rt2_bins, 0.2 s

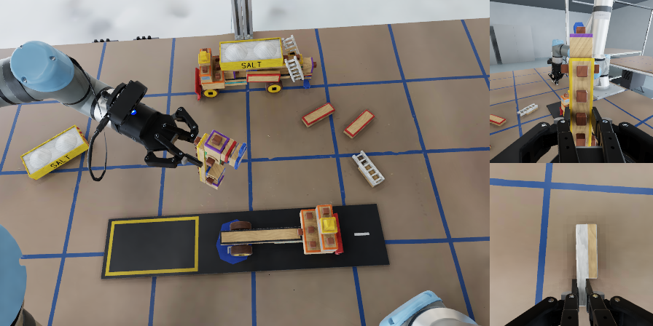R 254 -577 22, 2 -17 -99, -100 -9 -1, 11. L 461 83 247, -47 -86 -18, -88 48 0, 32. Camera 197 -27 807, 40 4 -92, -3 -100 -6

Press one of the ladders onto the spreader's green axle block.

0 128 128 135 128 128 128 254 128 128 128 128 128 128 254
